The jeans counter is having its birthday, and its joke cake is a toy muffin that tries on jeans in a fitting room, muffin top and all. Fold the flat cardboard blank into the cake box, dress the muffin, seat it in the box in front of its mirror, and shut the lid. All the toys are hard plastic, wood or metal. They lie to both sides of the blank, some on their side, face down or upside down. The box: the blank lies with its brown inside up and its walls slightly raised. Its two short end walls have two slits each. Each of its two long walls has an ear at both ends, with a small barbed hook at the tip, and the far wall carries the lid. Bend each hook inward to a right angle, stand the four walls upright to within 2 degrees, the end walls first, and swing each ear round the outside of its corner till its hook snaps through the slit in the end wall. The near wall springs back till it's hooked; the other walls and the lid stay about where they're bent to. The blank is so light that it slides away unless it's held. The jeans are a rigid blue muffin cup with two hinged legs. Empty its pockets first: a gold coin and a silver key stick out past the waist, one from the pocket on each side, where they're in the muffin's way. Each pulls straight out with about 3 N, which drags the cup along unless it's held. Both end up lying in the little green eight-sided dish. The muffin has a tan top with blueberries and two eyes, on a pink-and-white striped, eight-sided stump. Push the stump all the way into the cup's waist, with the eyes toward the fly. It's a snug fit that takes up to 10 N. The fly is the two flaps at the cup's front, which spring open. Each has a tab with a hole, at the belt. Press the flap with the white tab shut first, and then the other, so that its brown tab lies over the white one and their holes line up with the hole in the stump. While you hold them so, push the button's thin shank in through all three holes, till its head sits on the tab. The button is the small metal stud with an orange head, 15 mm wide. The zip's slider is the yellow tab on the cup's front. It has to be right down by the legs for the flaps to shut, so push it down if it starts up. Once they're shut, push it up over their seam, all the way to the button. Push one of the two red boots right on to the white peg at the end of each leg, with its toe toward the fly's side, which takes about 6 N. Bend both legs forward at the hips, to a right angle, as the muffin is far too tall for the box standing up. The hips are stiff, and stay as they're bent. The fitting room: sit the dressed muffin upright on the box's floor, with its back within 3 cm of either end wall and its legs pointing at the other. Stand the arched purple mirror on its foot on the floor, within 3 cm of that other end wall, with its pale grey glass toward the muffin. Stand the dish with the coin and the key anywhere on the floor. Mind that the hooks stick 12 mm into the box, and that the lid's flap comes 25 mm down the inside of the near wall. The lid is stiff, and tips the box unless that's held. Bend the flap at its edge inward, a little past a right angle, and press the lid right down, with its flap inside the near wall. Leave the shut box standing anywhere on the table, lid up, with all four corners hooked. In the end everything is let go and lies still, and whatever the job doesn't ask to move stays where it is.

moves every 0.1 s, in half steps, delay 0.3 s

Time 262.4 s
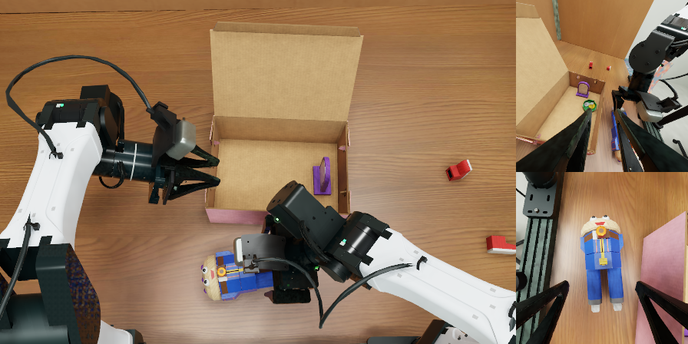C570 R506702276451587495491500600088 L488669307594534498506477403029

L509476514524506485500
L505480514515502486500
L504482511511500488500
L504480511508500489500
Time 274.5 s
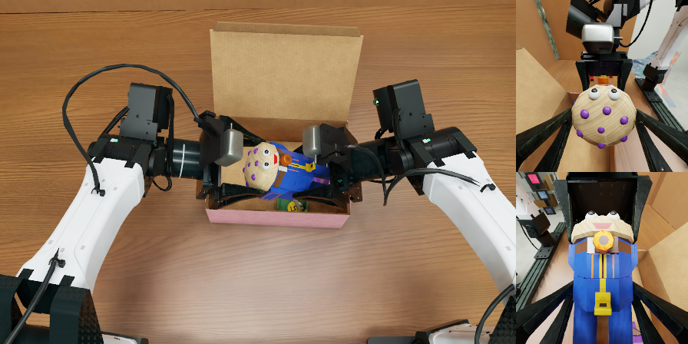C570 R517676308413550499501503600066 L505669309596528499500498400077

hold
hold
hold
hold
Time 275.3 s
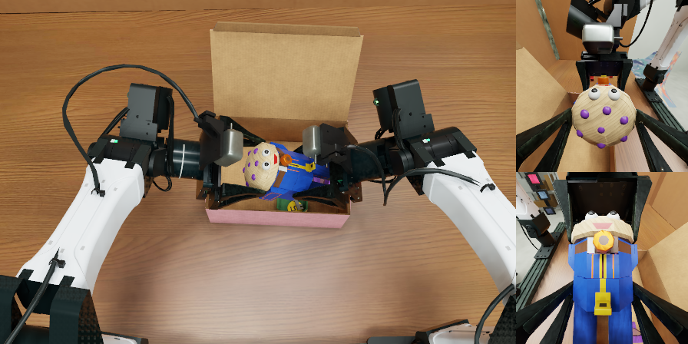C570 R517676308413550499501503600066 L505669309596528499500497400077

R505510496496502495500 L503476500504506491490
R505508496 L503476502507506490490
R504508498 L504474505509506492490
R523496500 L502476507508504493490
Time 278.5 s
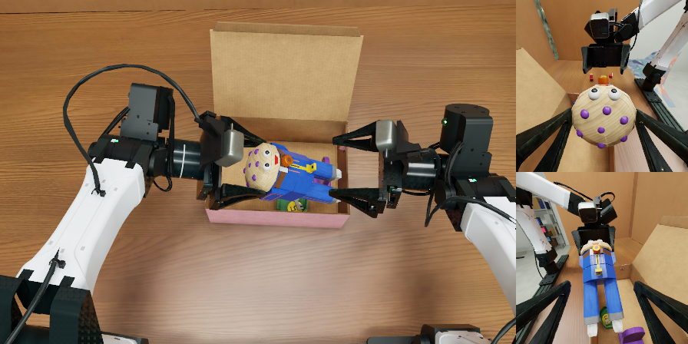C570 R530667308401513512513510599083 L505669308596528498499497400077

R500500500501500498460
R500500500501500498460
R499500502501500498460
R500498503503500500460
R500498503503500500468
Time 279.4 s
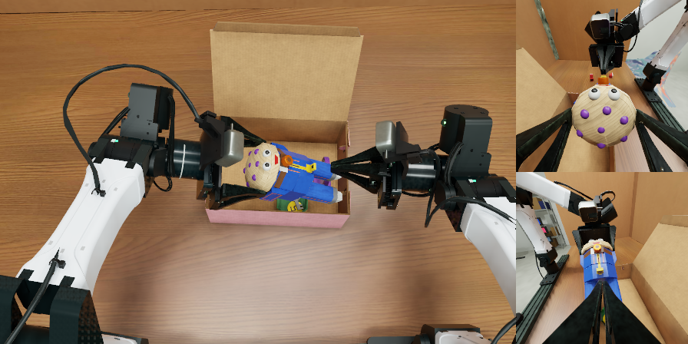C570 R530667308401513511513510599000 L505669308596528499499497400077

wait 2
R496500502
R492502501
R487506498
R485516494488502499500
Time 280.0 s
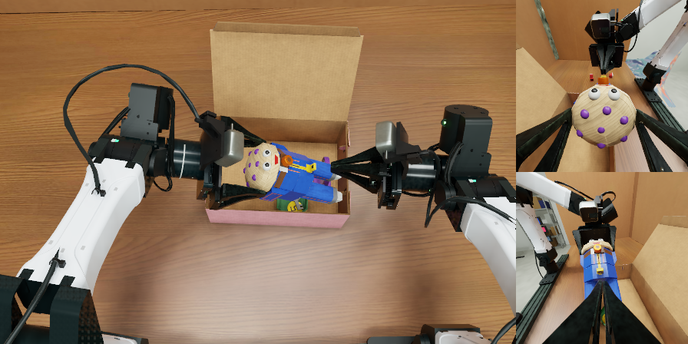C570 R530667308401513511513509599000 L505669308596528499499497400077

R482520487484502498500
R481518488484502498500
R483514490487502498500
R483512490490502497500
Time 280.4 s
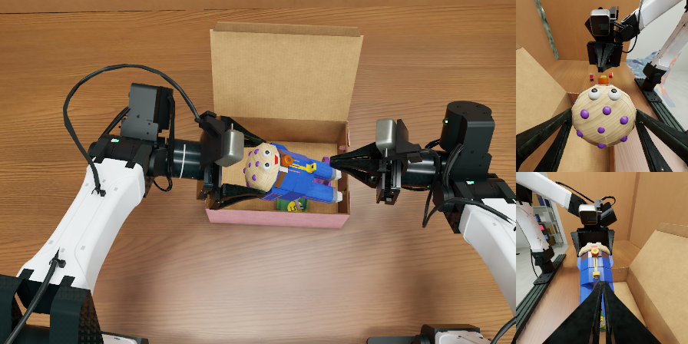C570 R530666310401512512513504599000 L505669308596528499499497400077

R484510491490502497500
R484508491491502498500
R489510492491502498500
R490512490491502498500
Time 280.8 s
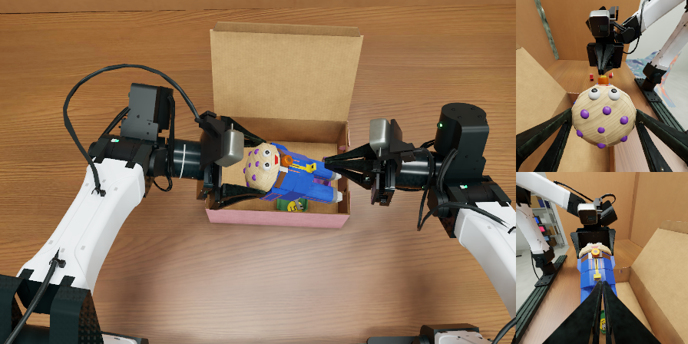C570 R528666309401512512513507599000 L505669308596528499499497400077

R493514490492502497500
R493514490492502497500
R494514491494500498500
R494512491
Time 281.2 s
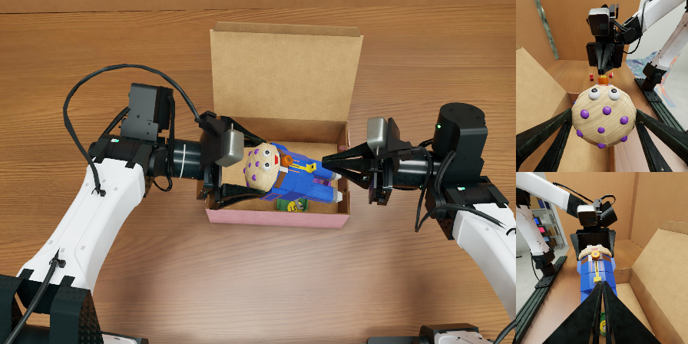C570 R527666309401512512513507599000 L505669308596528499499497400077

R495510494
R496508495
R498504499
hold
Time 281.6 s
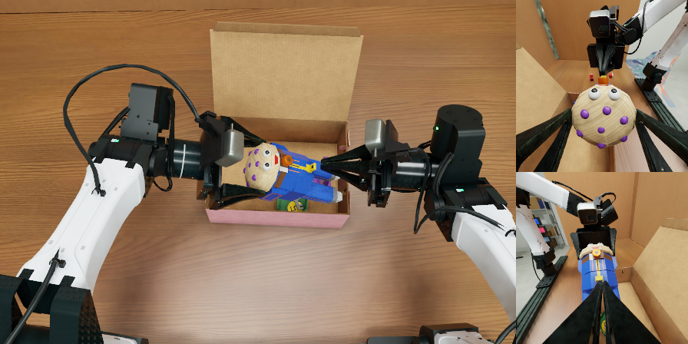C570 R526667309401512512513509599000 L505669308596528499499497400077

hold
hold
R491496498
R484492498 L500500500
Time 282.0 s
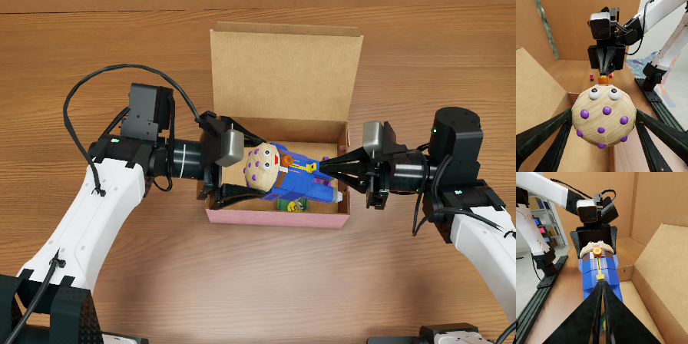C570 R526668308402513512513510599000 L505669308596528499499497400077

R478490499 L501502498
R478488499
R474488498
R474486495
R475486496
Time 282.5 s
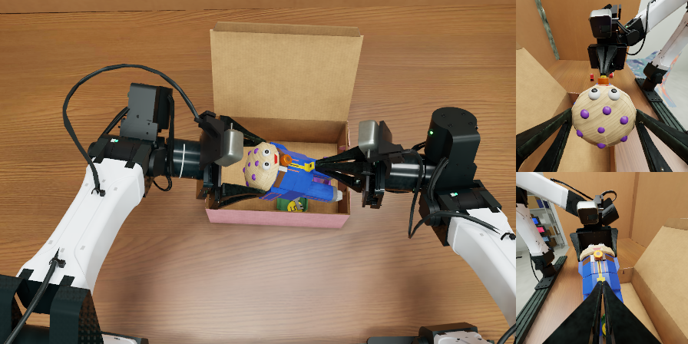C570 R524667308402513512514509599000 L505669309596528499500498400077

R478488496 L501500498
R476488495
R474486491502494504500 L504502495
R473484490502492504500 L506500495499504502490
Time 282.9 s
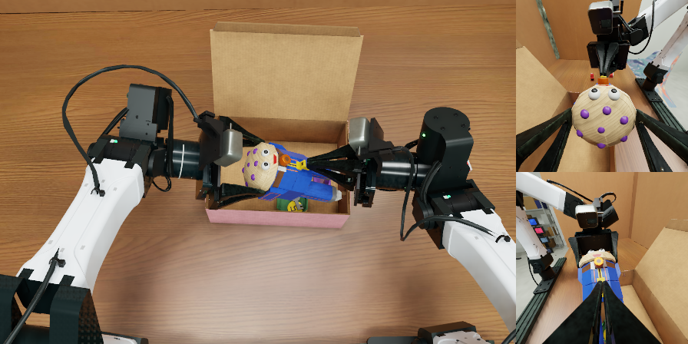C570 R521665309402514514515510598000 L505669309596528500500497400077

R476488489499494502500 L506500495
R482492491 L504498498
R486492495 L503494502
R488490496 L503494502
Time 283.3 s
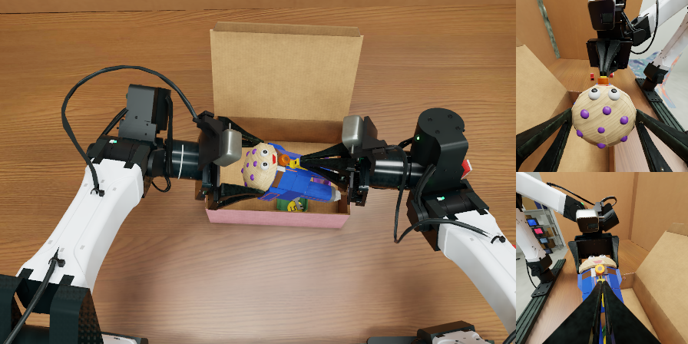C570 R518664309402513513515509598000 L505670308596529499501496400077

R488490496 L503492502
R488490496 L503492502
R489490494 L503492502
R489490494503496502500 L502492501
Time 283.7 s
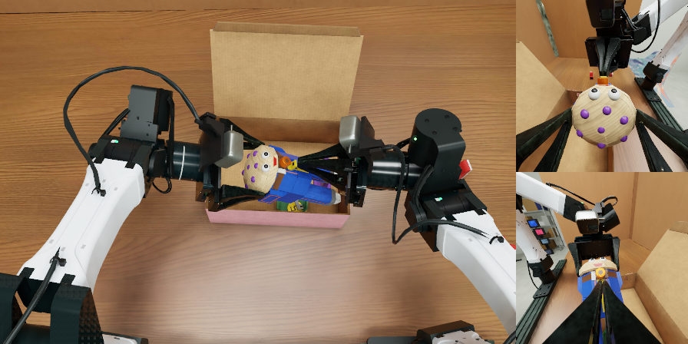C570 R518664309402513513515511598000 L505670308596529499500495400077

R489490494503494502500 L502492501
R489492494503494502500 L502492501
R490492493502494501500 L503494500
R490492493502494501500 L503494500
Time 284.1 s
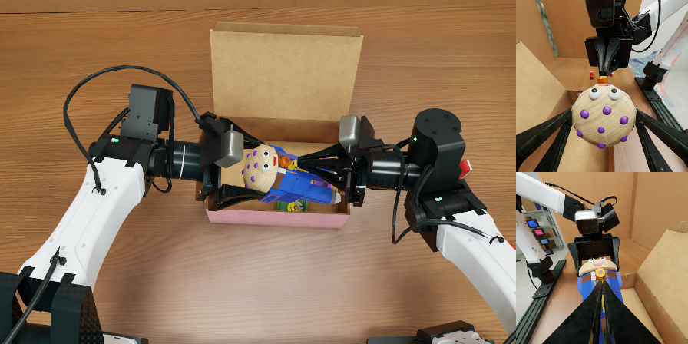C570 R518664309402513514515511598000 L505670308596530499500496400077

R490492493503494500500 L503494500
R489492494503494500500 L503494500
R489492494504494501500 L502494501
R489488494506494502500 L503492500
R489488494506494502500 L503492500
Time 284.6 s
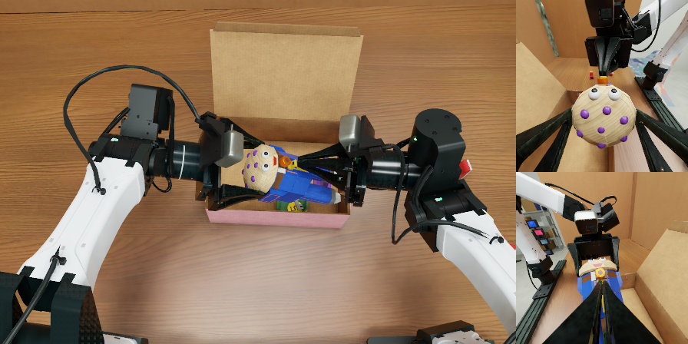C570 R518664309402513514516512598000 L505671308595530499500496400077

R512488494504494501540 L503492500
R536488495504494501540 L503492500
R549486494499498502533 L502492501
R561480508502506501511 L494492508
R561482515494516501505 L491492508
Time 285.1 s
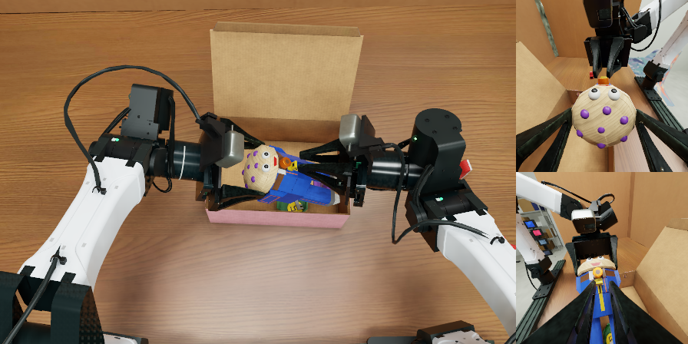C570 R518665308402515514516515598028 L505671308595530498499496400077

R557490520488522499500 L493492510
R554496521481528498500 L493494510
R556504525474532498500 L495496506
R557512527468536496500 L496500502
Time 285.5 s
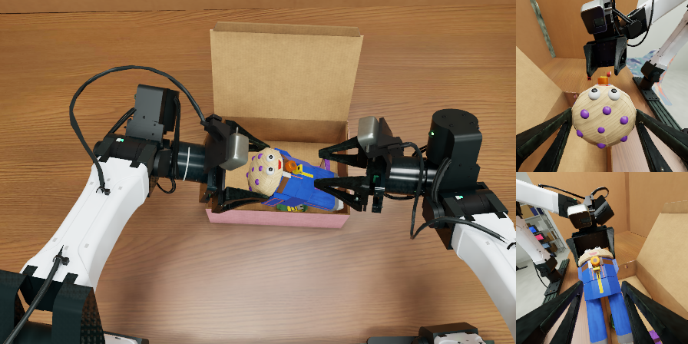C570 R526666307403518516520524595050 L506670307596529496497496400077

R559520529462536497500
R560520530462538497500
R563518529464538495500
R563514529464538495500
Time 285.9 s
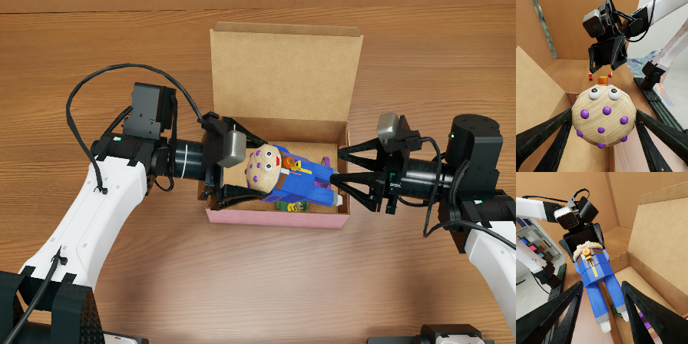C570 R532668309406522526533538586050 L506669308596529497498497400077

R563510532468538496500
R564508535470538497500
R563510532467538498500
R565512531464538498500
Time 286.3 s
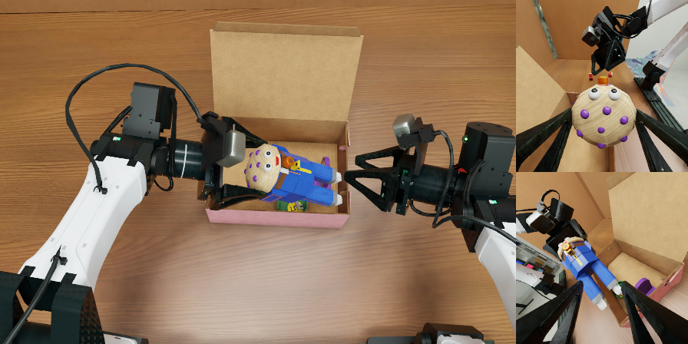C570 R540673310412532535547557568050 L506669308596529498498497400077

R566514532464538498500
R568518533464538498500
R568520533463538500500
R569520531461538499500
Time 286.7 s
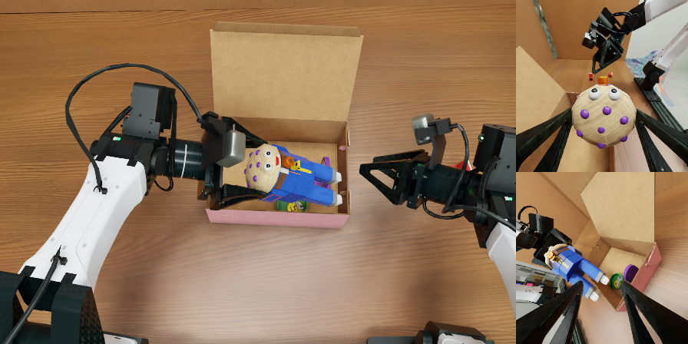C570 R547676312419540542557568546050 L506669308596529498498497400077

R569520531461538499500
R570520530463536500500
R573520529463536500500
R571522528460536500500
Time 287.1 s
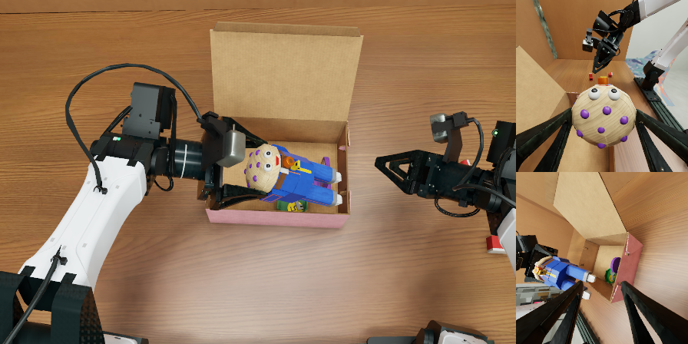C570 R555680315426550545563575519050 L506669308596529498498497400077

R571522528460536500500
R574524528460536500500
R575524526461536499500
R576524525461536499500
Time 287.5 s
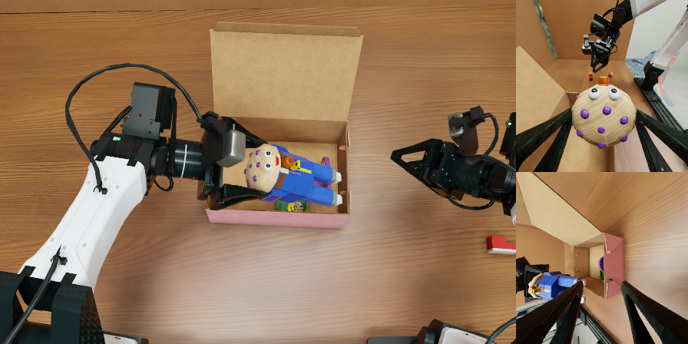C570 R562683317433560543563577492050 L506669308596529498498497400077

R575524523461536499500
R576526525460536500500
R576528522458534499500
R579530521458534499500
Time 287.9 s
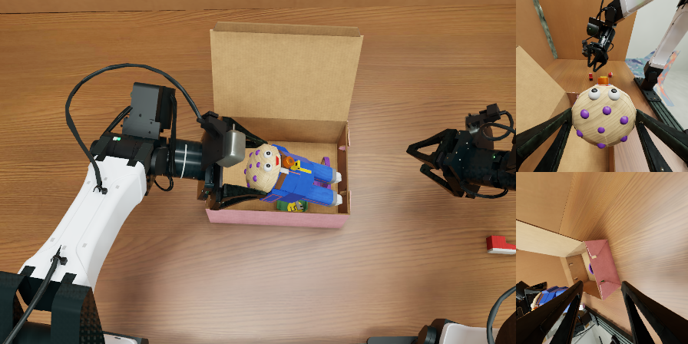C570 R571687320439569538559572465050 L506669308596529498498497400077

R579530521458534499500
R580530520458534499500
R581532518457532498500
R581534518457532498500
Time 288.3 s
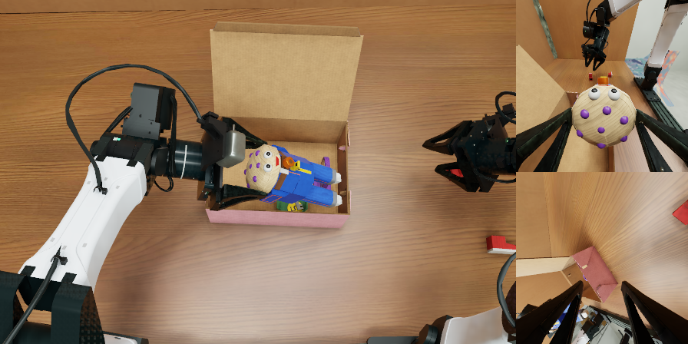C570 R579691322443577530552562441050 L506670308596529498498497400077

R582536516456532495500
R579540514456530495500
R579544511455530494500
R574546511456528495500
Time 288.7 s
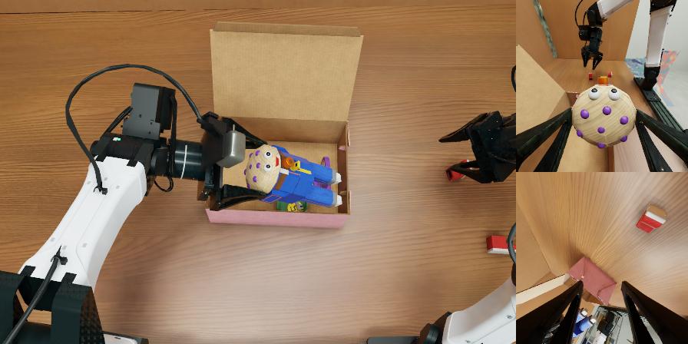C570 R588695325446582519542545421050 L506670308596529498498496400077

R570546507461524496500
R562540504466520495500
R550530500479516494500
R546526499482514494500
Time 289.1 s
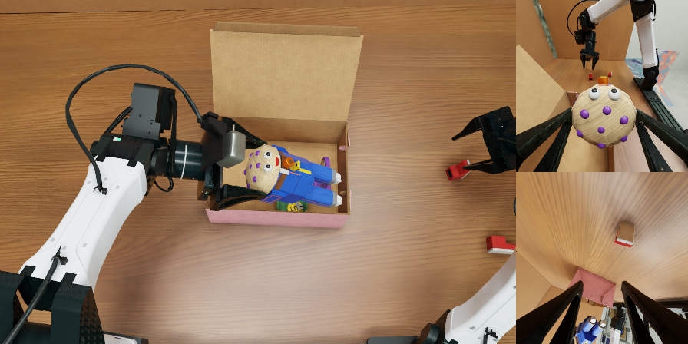C570 R596701328448585505532525409050 L506670308596529498498496400077

R541522498484512495500
R543526499482512497500
R541528495482512497500
R541528495482510497500
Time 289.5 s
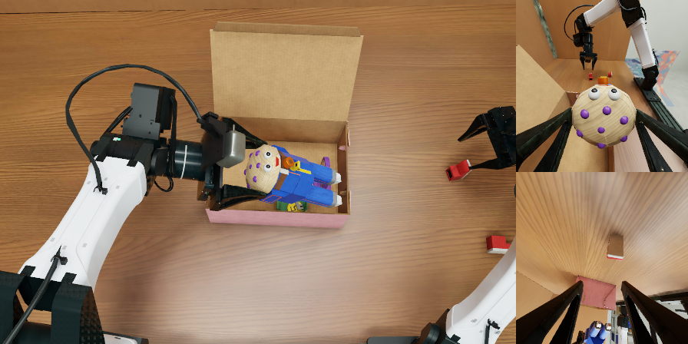C570 R600704329450587498528513405050 L506670308596529498498496400077

R541526495482510497500
R540526497484510498500
R535522493488510499500
R530518493493508500500
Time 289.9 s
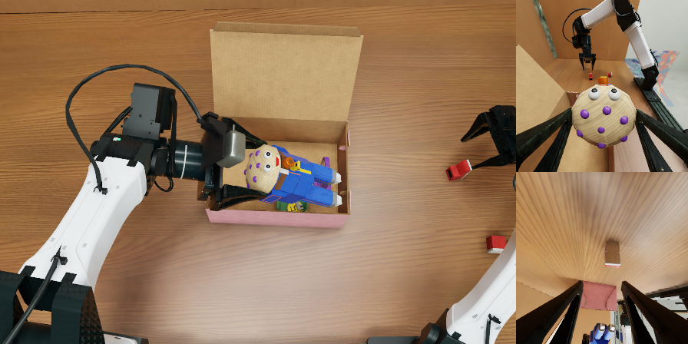C570 R602706330451587492525506403050 L506670308596529498498496400077

R528514493496506499500
R526512492496506499500
R526512492496506499500
R526514492496506499500
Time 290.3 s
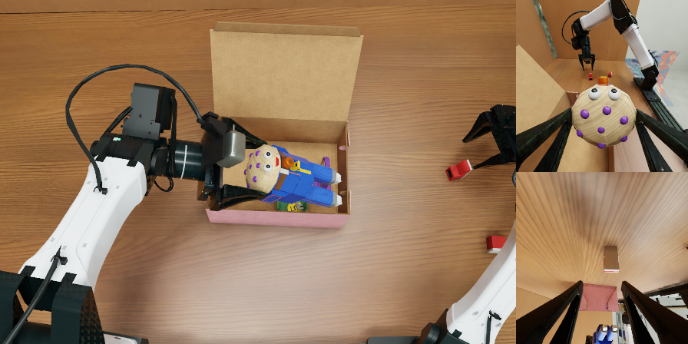C570 R603707330451586490523502403050 L506670308596529498498496400077

R520512493496504499500
R511508496
R504502498
hold
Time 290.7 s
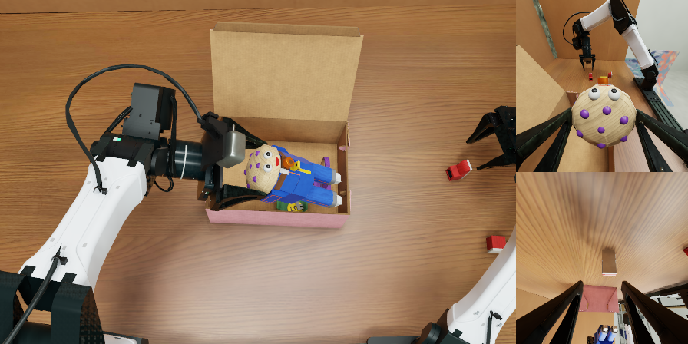C570 R606708329451586490521501402050 L506670308596529498498496400077

hold
hold
hold
R495522494
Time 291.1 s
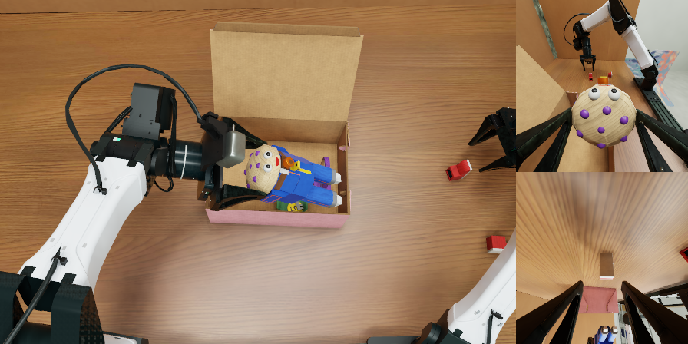C570 R606709329451586489521500402050 L506670308596529498498497400077

R491538488
R489540482
R484532478
R486526485
R485524484
R485516486
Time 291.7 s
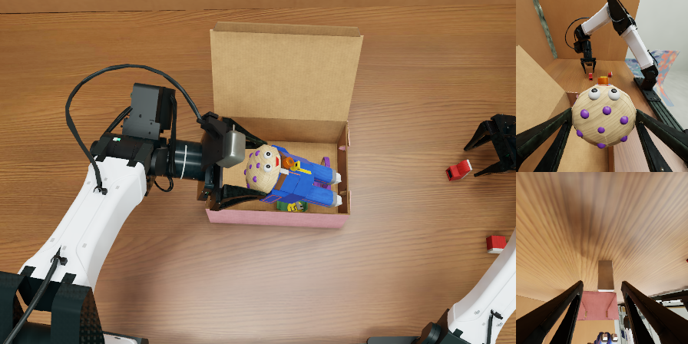C570 R606714328451587489521500402050 L506670308596529498498497400077

R486512489
R485508494
R485506494
R483506492
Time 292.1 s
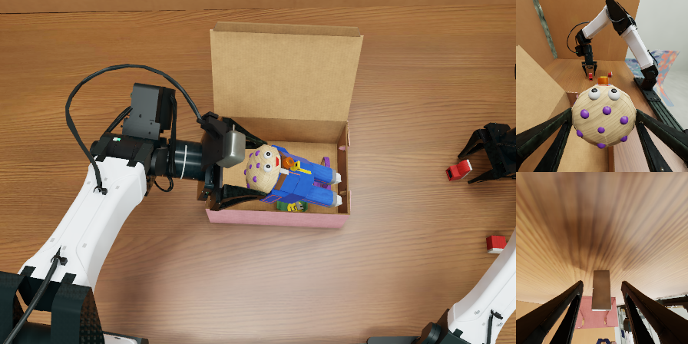C570 R605720326451586489521499402050 L506670308596529498498497400077

R482506494
R484500495
R484494498
R486492499
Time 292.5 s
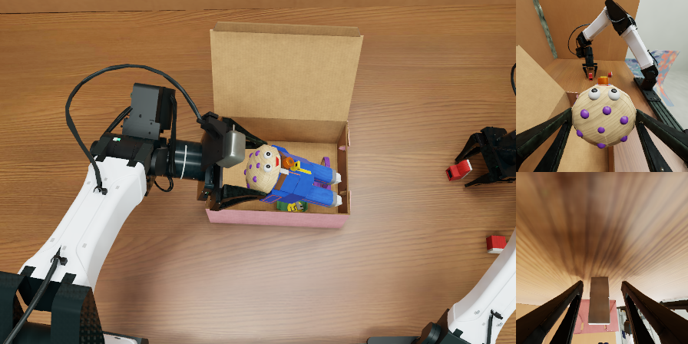C570 R605722326451586489520499402050 L506670308596529498498497400077

R486492499
R486492499
R486492499
R487490500
R490490503
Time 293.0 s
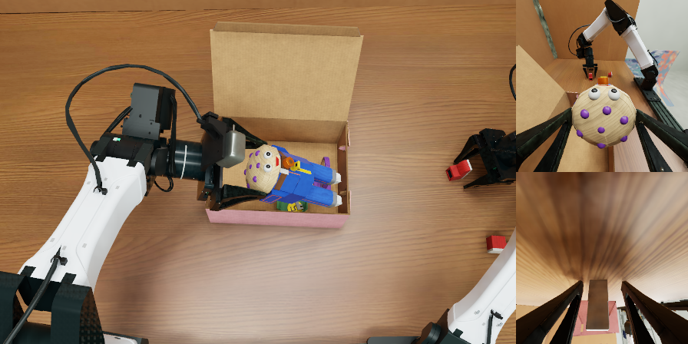C570 R604723325451586489520498402050 L506670308596529498498497400077

R495490504
R500490503
R500492503
hold
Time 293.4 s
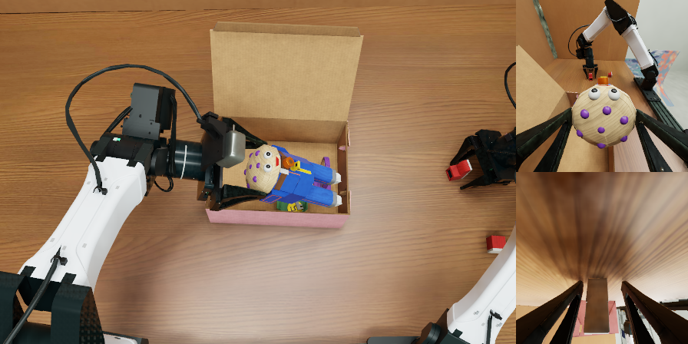C570 R603723325451586488521498402050 L506670308596529498498497400077

hold
R500500500499502502460
R500500500499502502460
R500500500500502500472
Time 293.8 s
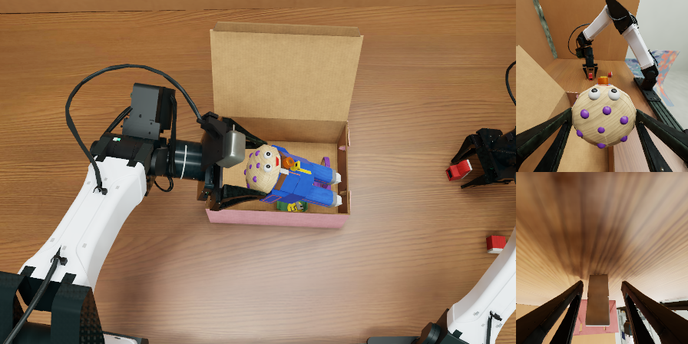C570 R603722325451587489521499402050 L506670308596529498498497400077

R502500501500502500478
R500500500500500500478
R500500500500500500478
hold
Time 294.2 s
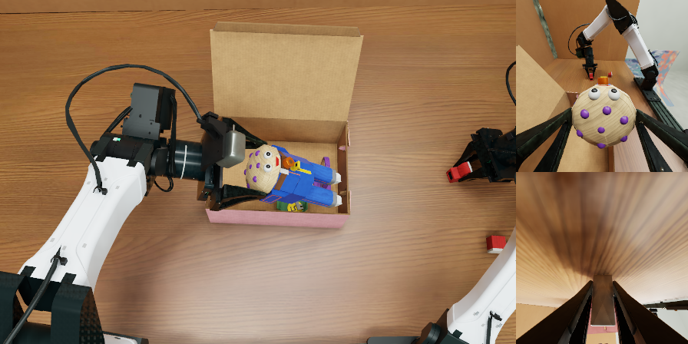C570 R602722325451586489520499402023 L506670308596529498498497400077

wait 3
R500474500 L504498495515496504490
R500448500 L508496489530494507490
R482428501509500504490 L510496483533492509490
R470420510521502506490 L513500482530492510490
R461432506521502508490 L511508488522492511490
R442444497519500514490 L509512494520490510490
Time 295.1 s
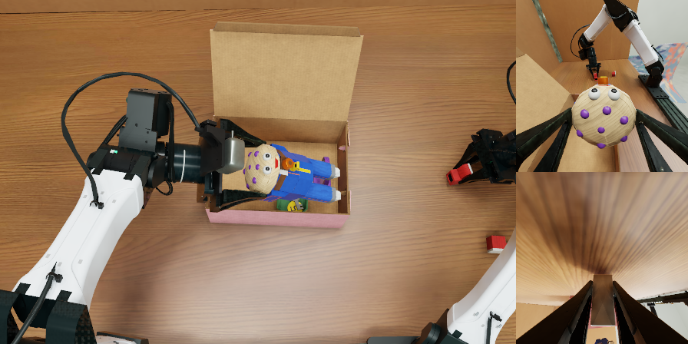C570 R601718323449585487520497402023 L505669307596529503501509400077

R432454494521498518490 L508510499524490508490
R425452494522498521490 L510508497526488509490
R424444495525496524490 L508506496525488506490
R422442497525496524490 L510506497526486505490
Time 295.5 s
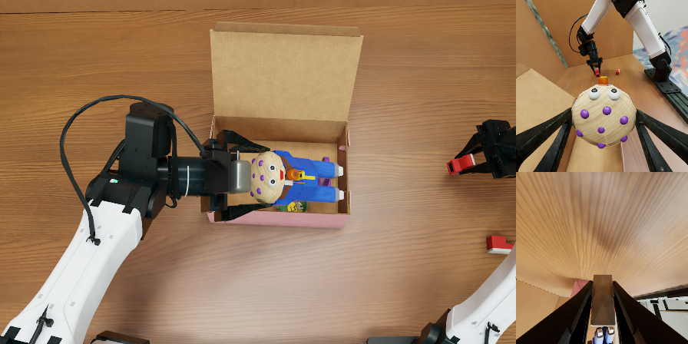C570 R596707324447585498519509402023 L507668304595530510502525403077

R424446495526494522490 L507506500526484505490
R424444495526492525490 L509506502525482504490
R422444494526492525490 L506506505526482502490
R425446497526490525490 L507504508526480499490
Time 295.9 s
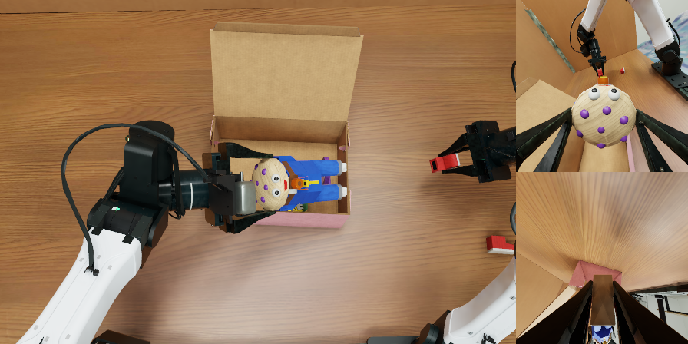C570 R584698322439579507518522404023 L508667301595528517504541409077

R424446495525488526490 L506504509524480498490
R422444494525488526490 L506504509525478496490
R429448495524488525490 L504502511524478495490
R428446493522486527490 L501504518514478498490
